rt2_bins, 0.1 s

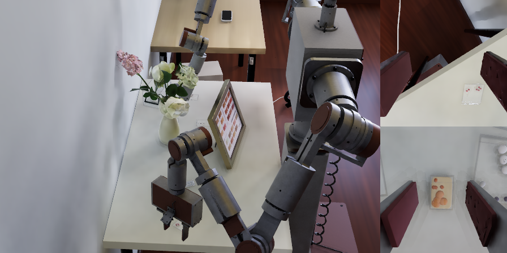R 478 -367 37, 33 -1 -94, -5 -100 0, 42. L 436 432 121, 3 4 -100, 82 -57 0, 61. Camera 339 1498 1289, 4 -80 -59, -100 -5 0

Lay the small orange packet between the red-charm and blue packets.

0 129 128 125 127 128 127 132 128 128 128 128 128 128 70
